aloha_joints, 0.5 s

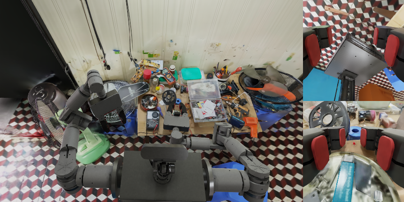R joints -43 98 2 -80 -18 94 89, 622 -143 47, 90 -12 -42, -12 -99 4, 46. L joints -158 -76 135 -91 -77 126 -101, 377 304 173, -16 -10 -98, 51 -86 0, 106. Camera -133 34 1333, 52 2 -85, 3 -100 -1
[-2.758, -1.323, 2.361, -1.587, -1.349, 2.197, -1.755, 1.00, -0.753, 1.702, 0.034, -1.404, -0.321, 1.641, 1.557, 0.43]

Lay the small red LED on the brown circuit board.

[-2.758, -1.323, 2.361, -1.587, -1.349, 2.197, -1.755, 1.00, -0.753, 1.702, 0.034, -1.404, -0.321, 1.640, 1.556, 0.46]
